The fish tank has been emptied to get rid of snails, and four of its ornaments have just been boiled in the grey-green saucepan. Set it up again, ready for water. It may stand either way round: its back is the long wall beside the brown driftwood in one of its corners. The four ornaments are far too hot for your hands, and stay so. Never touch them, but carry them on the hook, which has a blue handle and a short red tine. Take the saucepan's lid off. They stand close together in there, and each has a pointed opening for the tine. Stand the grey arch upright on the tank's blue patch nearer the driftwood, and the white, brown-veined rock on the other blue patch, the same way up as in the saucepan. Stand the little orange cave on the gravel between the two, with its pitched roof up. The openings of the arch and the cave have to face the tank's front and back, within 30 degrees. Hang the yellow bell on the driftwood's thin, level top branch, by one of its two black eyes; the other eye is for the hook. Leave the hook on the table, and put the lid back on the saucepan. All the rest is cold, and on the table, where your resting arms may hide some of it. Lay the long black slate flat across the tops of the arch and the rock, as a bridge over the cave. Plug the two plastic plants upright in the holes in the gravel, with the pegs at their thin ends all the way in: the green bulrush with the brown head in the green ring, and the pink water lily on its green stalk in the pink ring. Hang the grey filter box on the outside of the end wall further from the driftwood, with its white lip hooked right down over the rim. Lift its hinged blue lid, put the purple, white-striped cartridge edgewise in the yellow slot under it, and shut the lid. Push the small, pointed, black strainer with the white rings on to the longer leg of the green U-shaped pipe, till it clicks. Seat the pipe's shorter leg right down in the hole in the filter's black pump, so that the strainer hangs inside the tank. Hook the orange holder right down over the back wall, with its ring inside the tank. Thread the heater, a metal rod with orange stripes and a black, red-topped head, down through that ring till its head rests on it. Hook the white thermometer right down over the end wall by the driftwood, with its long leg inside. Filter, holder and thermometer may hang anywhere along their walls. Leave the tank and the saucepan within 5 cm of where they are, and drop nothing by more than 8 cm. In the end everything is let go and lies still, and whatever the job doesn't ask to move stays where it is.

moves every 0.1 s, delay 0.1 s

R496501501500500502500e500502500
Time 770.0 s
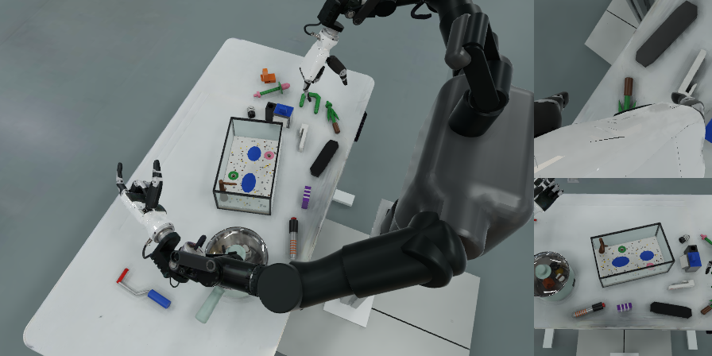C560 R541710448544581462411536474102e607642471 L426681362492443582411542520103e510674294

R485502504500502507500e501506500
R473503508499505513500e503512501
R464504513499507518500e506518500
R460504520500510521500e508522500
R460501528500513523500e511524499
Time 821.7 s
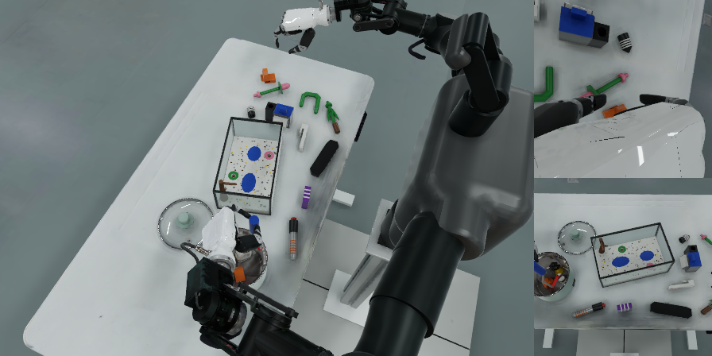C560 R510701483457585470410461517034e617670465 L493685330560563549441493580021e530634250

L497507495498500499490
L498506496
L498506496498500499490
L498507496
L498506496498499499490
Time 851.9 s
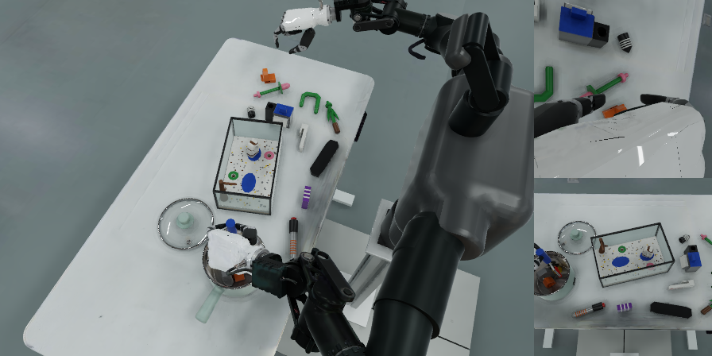C560 R510701483457585470410461517036e617670465 L480696334496563577400497497021e533633248

L502502499
L501502499
L501502499
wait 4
L497500499
L494500499
L493499499
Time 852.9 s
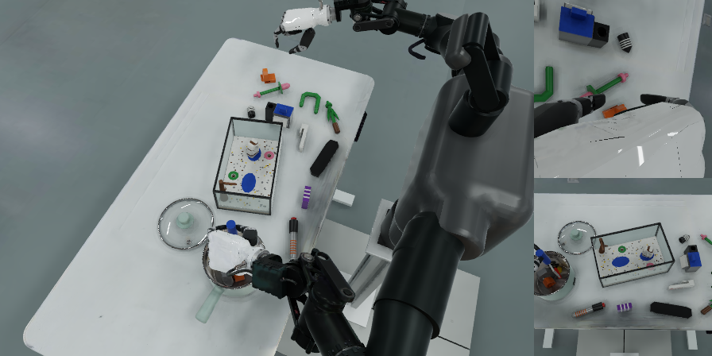C560 R510701483457585470410461517036e617670465 L480697333496564577400498497021e533633248

L493498500501499501490
L492498500
L493499500
L493499500
L493498500
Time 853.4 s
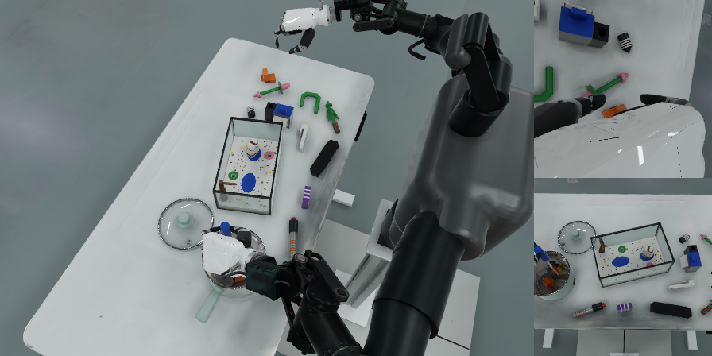C560 R510701483457585470410461517036e617670465 L477697332495563577400497495021e533634249

L492498500
L492498500
L492498500
L493498500
L493498500
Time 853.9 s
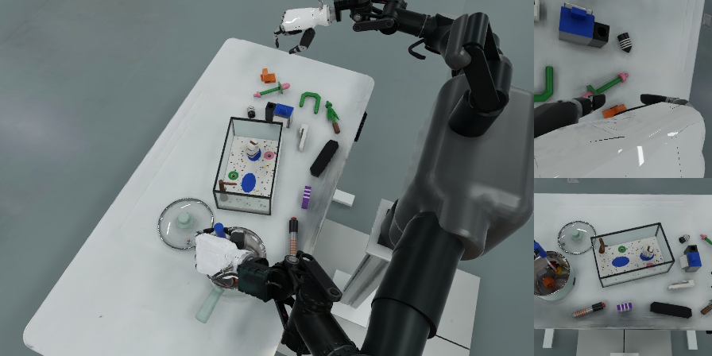C560 R510701483457585470410461517036e617670465 L473697331495563577400497495021e532634249

L493498500
L495498501
L498498502
L499498502
L499498502
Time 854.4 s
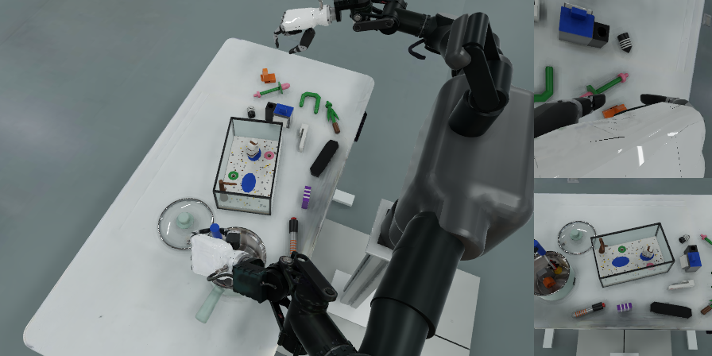C560 R510701483457585470410461517036e617670465 L471697331495563577400497496021e532634249

L499498502
L499498501
hold
hold
L499496500
L500492500
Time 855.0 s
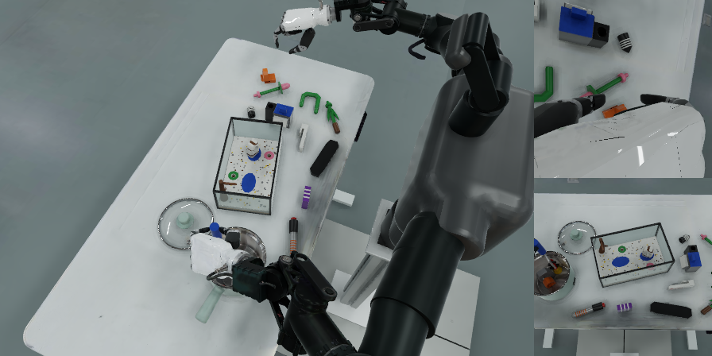C560 R510701483457585470410461517036e617670465 L471697332495563577400497496021e531634249

L499491502
L499492504
L500491504
L501489502
L500481500
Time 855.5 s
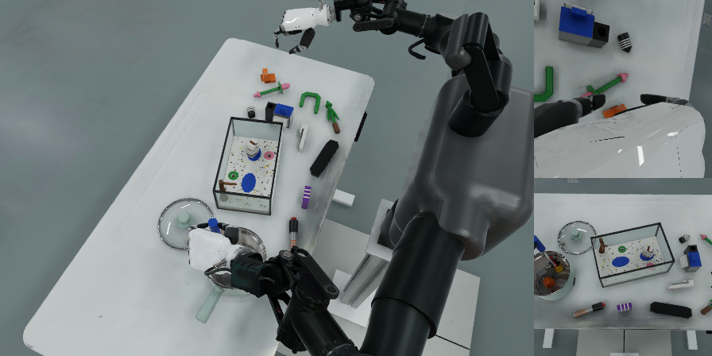C560 R510701483457585470410461517036e617670465 L471693333495563577400497496021e532633249

L500474500
L500464500
L500458500
L499457504500501502490
L500460508
